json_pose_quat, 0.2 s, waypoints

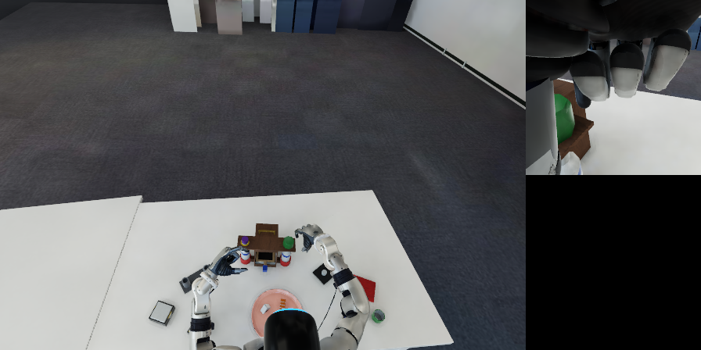R 404 -111 185, -5 15 -99, -95 -32 0, 48, tips -16 -67 127, -16 -128 125, -1 -82 78, 13 -84 73, 29 -89 66. L 298 95 259, -9 -99 6, 89 -5 46, 47, tips 18 59 136, 17 120 134, 20 80 82, 32 83 74, 44 86 63. Camera -127 66 1125, 68 -3 -73, -1 -100 3
{"right": {"position": [0.404, -0.111, 0.185], "rotation": [0.046, -0.810, 0.581, 0.064], "gripper": 0.048, "thumb": [-0.016, -0.067, 0.127], "index": [-0.016, -0.128, 0.125], "middle": [-0.001, -0.082, 0.078], "ring": [0.013, -0.084, 0.073], "little": [0.029, -0.089, 0.066]}, "left": {"position": [0.298, 0.095, 0.259], "rotation": [0.603, 0.601, 0.332, -0.405], "gripper": 0.047, "thumb": [0.018, 0.059, 0.136], "index": [0.017, 0.120, 0.134], "middle": [0.020, 0.080, 0.082], "ring": [0.032, 0.083, 0.074], "little": [0.044, 0.086, 0.063]}}

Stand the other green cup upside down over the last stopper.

{"right": {"position": [0.386, -0.153, 0.170], "rotation": [0.084, -0.759, 0.642, 0.068], "gripper": 0.052}, "left": {"gripper": 0.051, "thumb": [0.018, 0.060, 0.136], "index": [0.017, 0.119, 0.134]}}
